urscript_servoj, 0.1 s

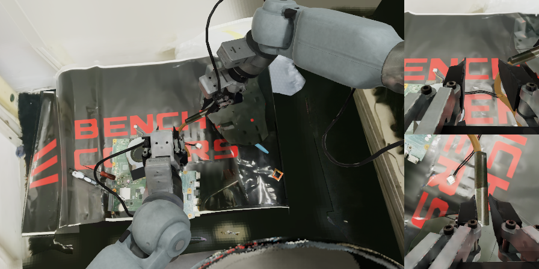R joints 19 68 -87 59 39 5 -54, 493 -13 87, -20 47 -86, 92 39 0, 14. L joints 66 -68 10 -111 -38 26 -48, 445 80 119, 80 -3 -60, -3 -100 1, 33. Camera 123 30 1068, 30 -3 -95, -9 -100 0
servoj([0.3357, 1.1925, -1.5183, 1.0306, 0.6856, 0.0847, -0.9358]) # right
rq_move(217) # right
servoj([1.1591, -1.1925, 0.1781, -1.9455, -0.6556, 0.4463, -0.8428]) # left
rq_move(164) # left

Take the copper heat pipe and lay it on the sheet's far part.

servoj([0.3266, 1.2243, -1.5123, 0.9641, 0.6942, 0.1040, -0.9623]) # right
rq_move(255) # right
servoj([1.1370, -1.1865, 0.2022, -1.9404, -0.6781, 0.4638, -0.8626]) # left
rq_move(166) # left
